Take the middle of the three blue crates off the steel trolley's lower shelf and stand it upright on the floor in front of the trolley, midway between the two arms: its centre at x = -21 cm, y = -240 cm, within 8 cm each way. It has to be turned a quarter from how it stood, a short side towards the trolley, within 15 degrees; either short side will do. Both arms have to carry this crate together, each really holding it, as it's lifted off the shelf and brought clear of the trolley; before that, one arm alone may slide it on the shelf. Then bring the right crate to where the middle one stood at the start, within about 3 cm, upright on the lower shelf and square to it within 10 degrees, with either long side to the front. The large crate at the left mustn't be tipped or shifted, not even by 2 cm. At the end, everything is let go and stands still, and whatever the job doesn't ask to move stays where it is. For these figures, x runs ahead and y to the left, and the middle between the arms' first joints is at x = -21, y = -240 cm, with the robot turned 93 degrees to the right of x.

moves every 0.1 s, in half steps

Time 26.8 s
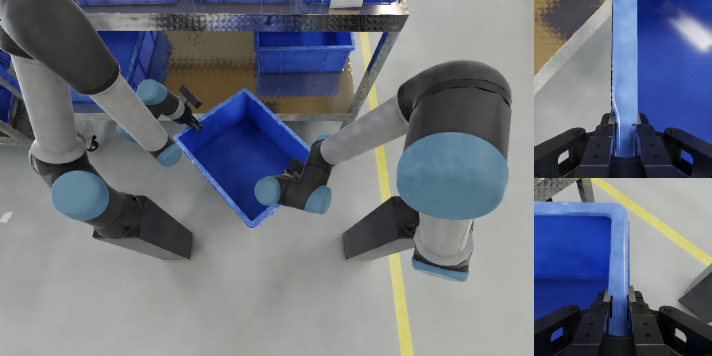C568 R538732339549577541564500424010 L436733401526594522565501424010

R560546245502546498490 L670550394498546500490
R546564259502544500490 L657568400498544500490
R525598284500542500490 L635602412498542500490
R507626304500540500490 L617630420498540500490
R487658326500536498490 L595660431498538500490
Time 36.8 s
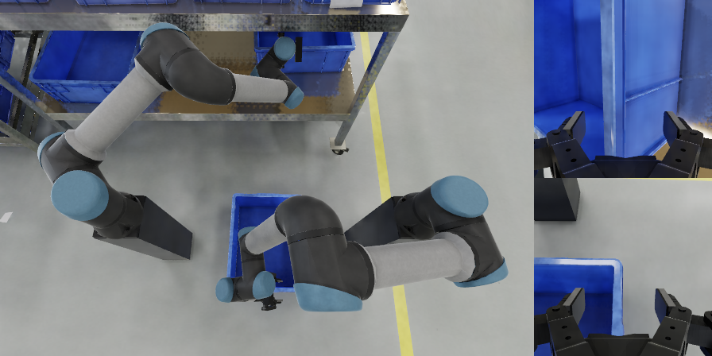C568 R515798250565576498498500400062 L516730499499570571502571430068

L493544556498498502492
L493538540
L494530524498500502460
L494522514498500502460
L494516506498500502460
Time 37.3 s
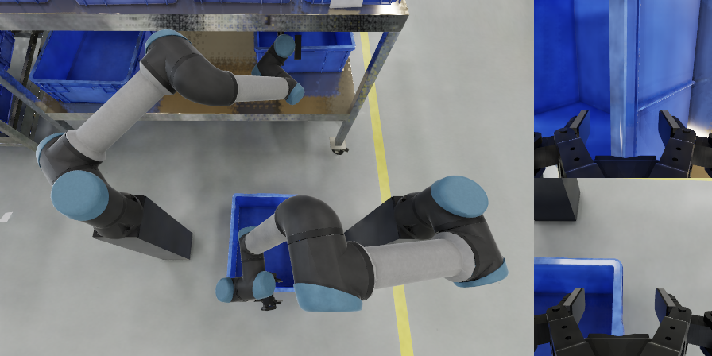C568 R515798250565576498498500400062 L516733506498570571502571430056

L494514502498500502460
L496512500498500502460
L496510500498500502463
L496506500498500502473
L496500500498500500473
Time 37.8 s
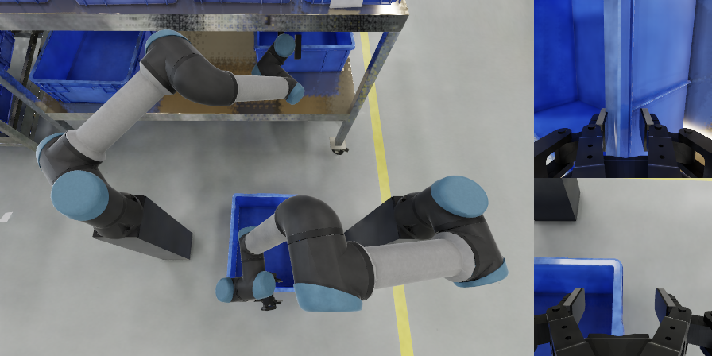C568 R515798250565576498498500400062 L516734507498571571502571429027

L496496500500500500473
L496490500
L496490502
L496490502
L496490502
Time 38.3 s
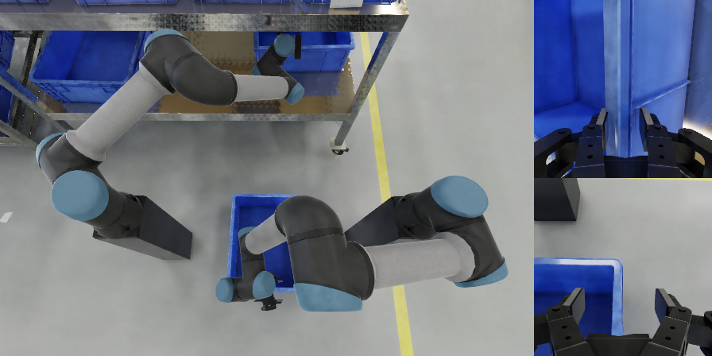C568 R515798250565576498498500400062 L516733506498571571502571429026

L498492504
L498492504
L498492504
L498492504
L498492504
L498494504
L500496502
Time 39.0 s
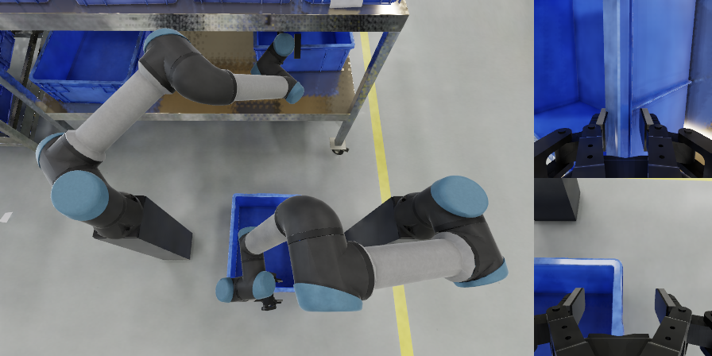C568 R515798250565576498498500400062 L515733507498571571502571429026

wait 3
L488500500
L474498498
L438498493
L406500491498502500490
L368500486
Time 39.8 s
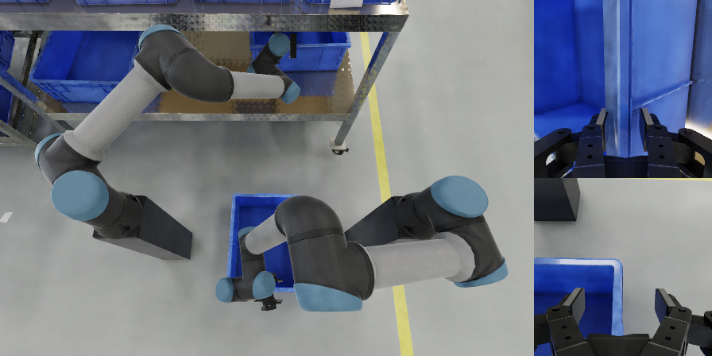C568 R515798250565576498498500400062 L509732506498570571502571430026

L338500484
L316500479498504502490
L304500477
L298502477
L296502477500504500490
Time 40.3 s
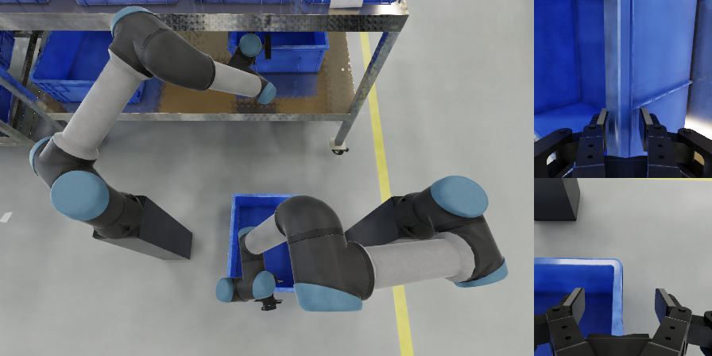C568 R515798250565576498498500400062 L483731504499571571501571429026

L296502477
L294502475
L294502475
L294502475500504500490
L294502475
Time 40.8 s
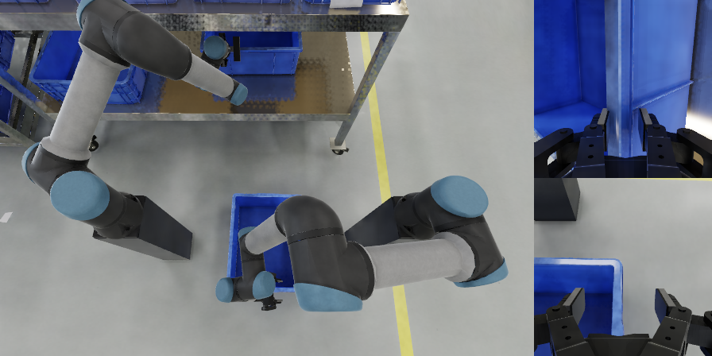C568 R515798250565576498498500400062 L452731501500570571500571430025

L296502475
L296500475
L296500475498504500490
L296502475
L296502475
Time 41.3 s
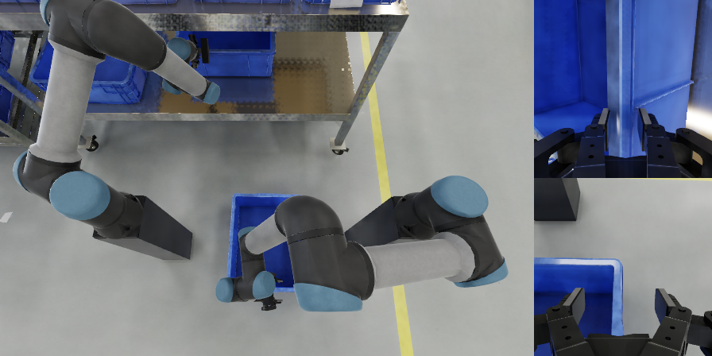C568 R515798250565576498498500400062 L421730498501570571499571430024

L308502477
L320504479498504500490
L346504484
L368504486
L398506491
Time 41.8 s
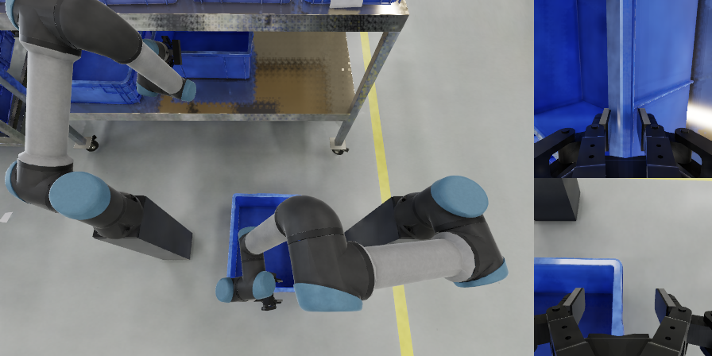C568 R515798250565576498498500400062 L397730496501571571499571429022

L420506493
L442506495
L460506495
L476512496
L486516496
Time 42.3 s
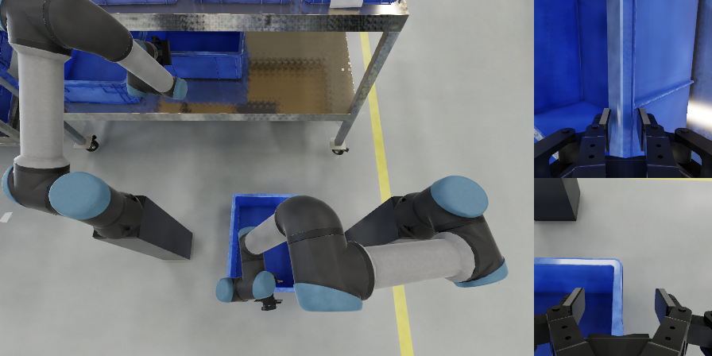C568 R515798250565576498498500400062 L386730496502571571498571429022

L494518496500502500540
L498522496500502500540
L500520496498502500540
L500520496498500500540
L502518496498500500540
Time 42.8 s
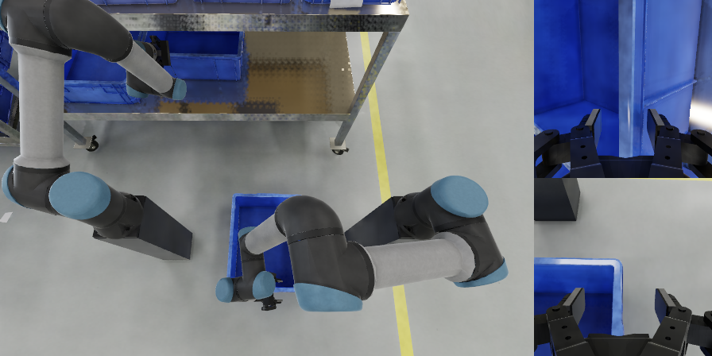C568 R515798250565576498498500400062 L386730496502570572498572430048

L502520494496500500527
L502520494496500500512
L502520492496502500506
L502520492
L502518494
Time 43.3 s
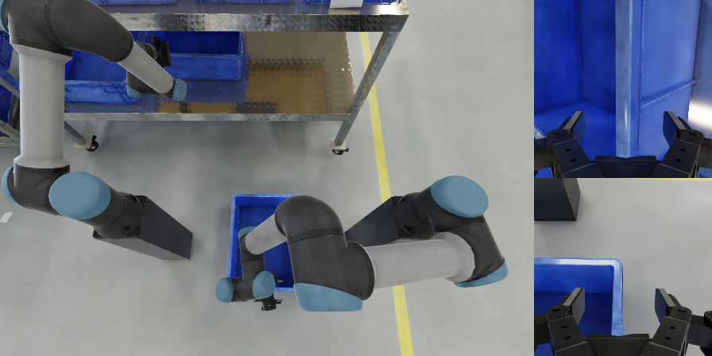C568 R515798250565576498498500400062 L386731496502570571498571430068

L502512496
L500506498
L500502498
hold
L500496500
L498496500
L500496502
L500496502
L500496502
L500496502
L500496502
L500496502
L500492494
L500488488
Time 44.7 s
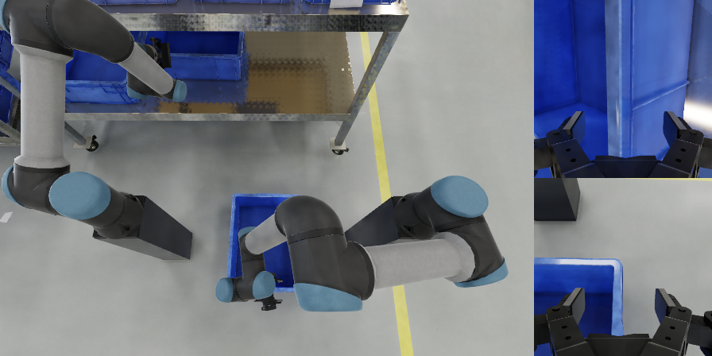C568 R515798250565576498498500400062 L386733495502571570498571429068

L499480462
L499474438
L499470398500500500509
L498468364500500500509
L497466328500500500517
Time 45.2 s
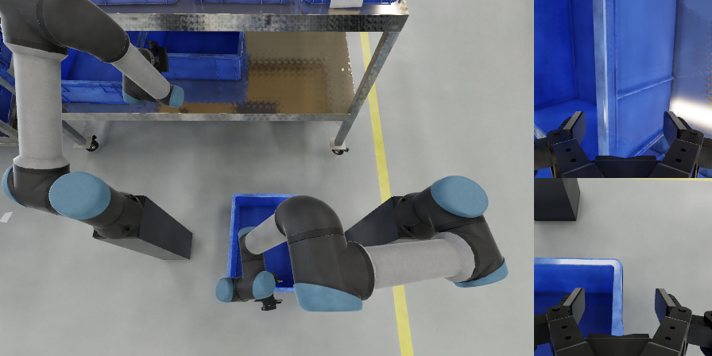C568 R515798250565576498498500400062 L385729486502571571498571429068

L493466304500500500517
L489460288500500500512
L485454280500500500508
L483450292
L481448306
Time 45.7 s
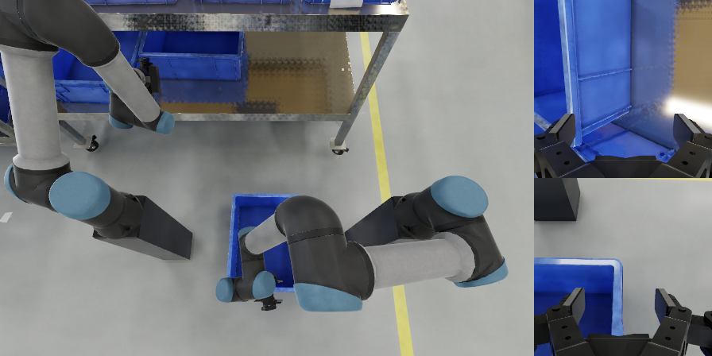C568 R515798250565576498498500400062 L384724457502571571498571429085

L484456344
L486464378
L491476420
L495484452
L498492474
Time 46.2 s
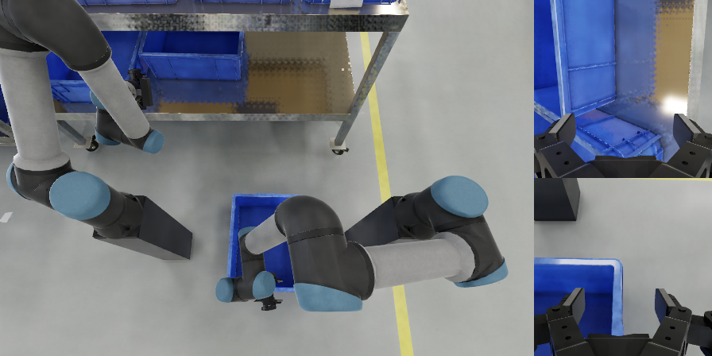C568 R515798250565576498498500400062 L382718437502571571498571429085

L500496488
L502498494
hold
hold
hold
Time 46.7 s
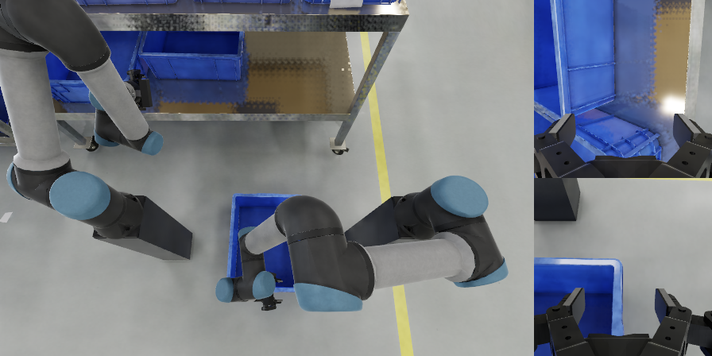C568 R515798250565576498498500400062 L382717435502571571498571429085

hold
hold
hold
hold
hold
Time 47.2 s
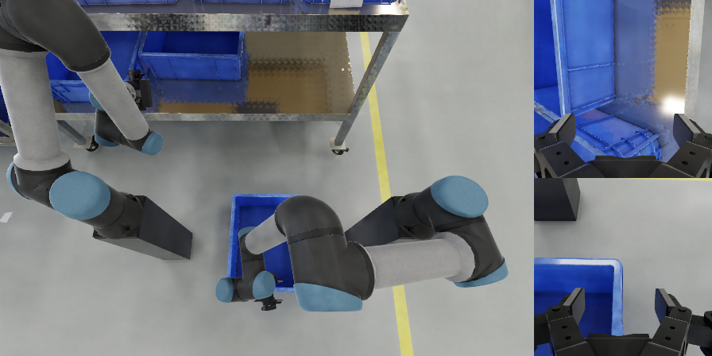C568 R515798250565576498498500400062 L382717435502571571498571429085

hold
hold
hold
hold
hold
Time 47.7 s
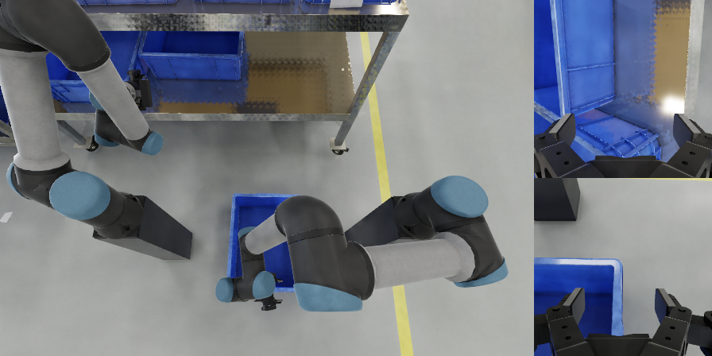C568 R515798250565576498498500400062 L382717435502571571498571429085

done
